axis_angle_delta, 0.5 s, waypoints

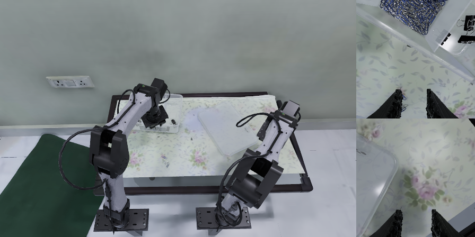R 269 -407 136, 25 -20 -95, -61 -79 1, 30. L 360 61 130, 10 -4 -99, 41 -91 8, 25. Camera -153 -37 938, 56 0 -83, -2 -100 -2

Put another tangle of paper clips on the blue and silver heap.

right position: 0.0 0.0 0.0; rotation: -0.14 0.99 0.08 0.1; gripper: 3.0
left position: -9.5 -2.3 -6.3; rotation: -0.01 0.16 0.99 35.7; gripper: 2.6
